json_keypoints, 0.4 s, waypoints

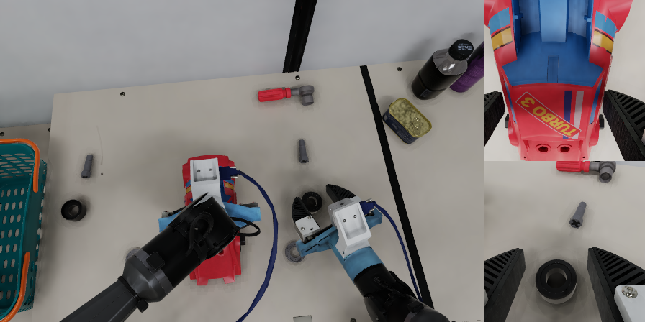R 309 -204 53, 84 23 -49, 26 -96 0, 60. L 289 6 80, 23 5 -97, 0 -100 -5, 93. Camera 169 -44 723, 33 -3 -94, -11 -99 -1
{"right": {"points": [208.1, -231.8, 111.3, 298.5, -165.7, 52.7, 319.5, -242.6, 52.6]}, "left": {"points": [261.8, 0.5, 196.6, 289.4, -50.5, 77.2, 289.5, 62.6, 82.7]}}

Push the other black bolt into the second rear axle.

{"right": {"points": [208.2, -231.5, 111.6, 298.5, -165.2, 52.7, 319.6, -242.8, 52.7]}, "left": {"points": [279.6, -2.3, 186.5, 301.3, -37.2, 67.8, 301.5, 36.8, 69.2]}}
